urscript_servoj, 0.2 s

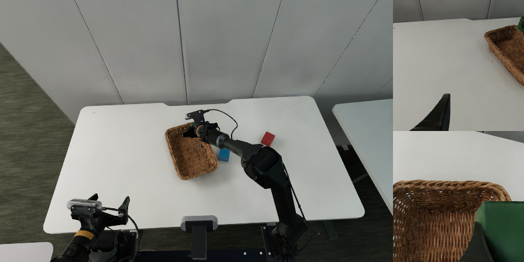R joints 39 125 -90 -41 26 52, 478 -13 127, 64 17 -75, 27 -96 2, 49. L joints -3 -2 -29 -7 63 4, 106 280 293, 86 -14 -49, -15 -99 2, 101. Camera -91 -4 980, 54 0 -84, -4 -100 -2
servoj([0.6733, 2.1745, -1.5751, -0.7233, 0.4536, 0.9104]) # right
rq_move(132) # right
servoj([-0.0442, -0.0276, -0.5044, -0.1206, 1.0985, 0.0697]) # left
rq_move(0) # left

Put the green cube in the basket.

servoj([0.7244, 2.2177, -1.6424, -0.7259, 0.5034, 0.9543]) # right
rq_move(242) # right
